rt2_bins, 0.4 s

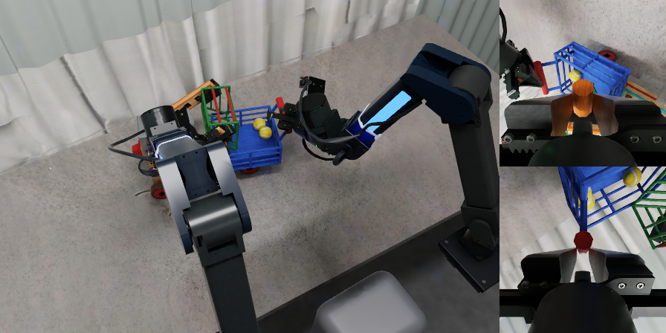R 473 -113 173, 89 -6 -44, 29 83 48, 17. L 416 84 208, 26 -69 -68, 23 72 -65, 22. Camera -169 354 1037, 51 -29 -81, -51 -86 -1

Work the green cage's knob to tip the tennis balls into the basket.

0 128 128 128 129 128 129 255 128 128 128 128 128 128 255
